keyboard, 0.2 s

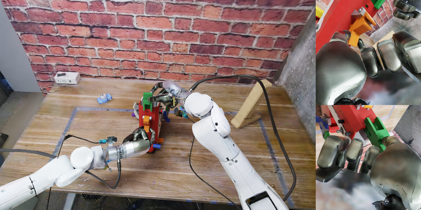R -36 579 577, -85 51 15, -29 -21 -93, 12, tips 3 -150 241, 3 -170 243, 12 -136 156, 36 -137 150, 50 -146 133. L -50 708 516, 23 1 97, 97 -4 -23, 19, tips -39 156 226, -39 187 225, -16 150 130, 6 152 125, 21 163 111. Camera 880, 0 74 68, 100 0 0

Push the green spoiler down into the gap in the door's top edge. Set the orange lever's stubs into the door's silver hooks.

R> f6 s1 x12 L> x19
